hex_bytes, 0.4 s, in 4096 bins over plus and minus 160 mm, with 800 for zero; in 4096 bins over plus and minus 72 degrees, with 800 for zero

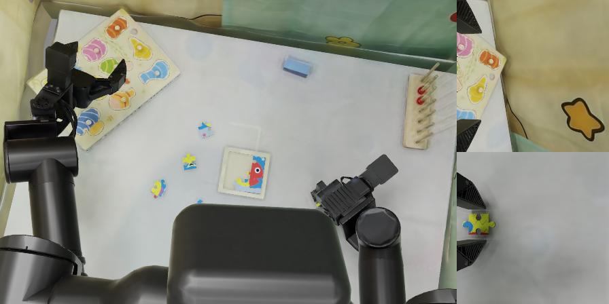R 225 1313 79, 0 100 0, 60 0 -80, 41. L -271 1184 406, 29 60 75, 93 0 -36, 103. Camera 1331, 0 99 15, 100 0 0

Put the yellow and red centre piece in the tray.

8018048487F98037FFE04800800800800800800000
